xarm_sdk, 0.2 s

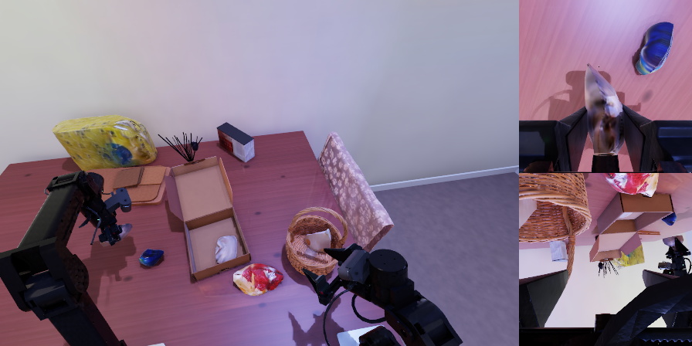R 184 -177 204, 66 61 -44, -61 78 17, 88. L 354 416 124, 0 1 -100, -85 -53 -1, 32. Camera -68 -28 801, 69 -3 -72, -7 -100 -3
right.set_servo_cartesian([184.0, -176.9, 204.1, 158.5, 61.5, -161.1])
right.set_gripper_position(850)
left.set_servo_cartesian([354.4, 416.1, 124.3, -179.7, 0.3, -58.1])
left.set_gripper_position(313)

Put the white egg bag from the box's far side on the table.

right.set_servo_cartesian([184.0, -176.8, 204.3, 158.5, 61.6, -161.2])
left.set_servo_cartesian([351.2, 434.9, 123.2, -180.0, 0.0, -57.1])
left.set_gripper_position(254)
